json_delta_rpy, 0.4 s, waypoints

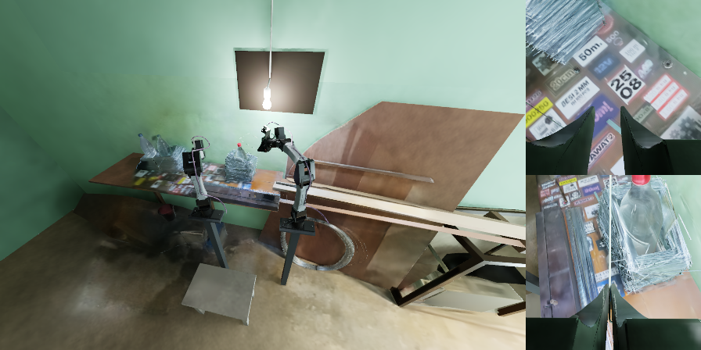R 348 1 355, 29 91 -30, 93 -34 -12, 2. L 418 531 194, 66 62 -42, 66 -75 -7, 25. Camera -632 -168 934, 77 11 -63, 14 -99 0

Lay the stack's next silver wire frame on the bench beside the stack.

{"right": {"position": {"x": -17.1, "y": -37.7, "z": -55.7}, "rotation": {"roll": -6.0, "pitch": 1.6, "yaw": -29.4}, "grip": 0.00}, "left": {"position": {"x": -0.7, "y": 75.9, "z": -80.2}, "rotation": {"roll": -2.5, "pitch": -2.1, "yaw": 15.4}, "grip": 0.29}}
